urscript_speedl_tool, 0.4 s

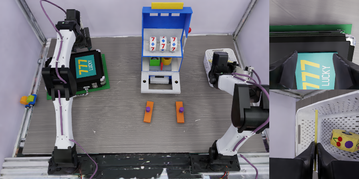R 421 856 615, 68 46 57, 4 76 -65, 4. L -296 852 733, -10 87 49, 98 0 19, 65. Camera 970, -2 87 49, 100 2 0

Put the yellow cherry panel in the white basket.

speedl(in_tool([0.000, -0.001, -0.002, 0.01, -0.01, -0.01]), a=5) # right
rq_move(169) # right
speedl(in_tool([0.000, 0.000, 0.000, 0.00, 0.00, 0.00]), a=5) # left
rq_move(65) # left
